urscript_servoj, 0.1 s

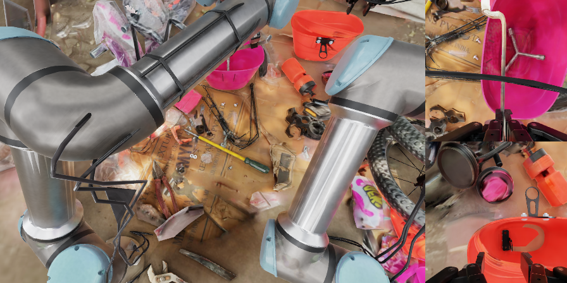R joints 69 -37 29 -82 -90 -12, 816 -475 217, -1 0 -100, 16 99 0, 50. L joints 52 -55 61 -103 -100 44, 653 -107 233, -1 -21 -98, 99 13 -4, 6. Camera 84 -6 764, 39 4 -92, 2 -100 -3
servoj([1.1988, -0.6542, 0.5113, -1.4246, -1.5740, -0.2104]) # right
rq_move(109) # right
servoj([0.9012, -0.9623, 1.0625, -1.7961, -1.7422, 0.7611]) # left
rq_move(238) # left

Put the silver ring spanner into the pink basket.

servoj([0.9609, -0.8863, 0.9423, -1.7600, -1.7643, 0.9541]) # left
rq_move(255) # left
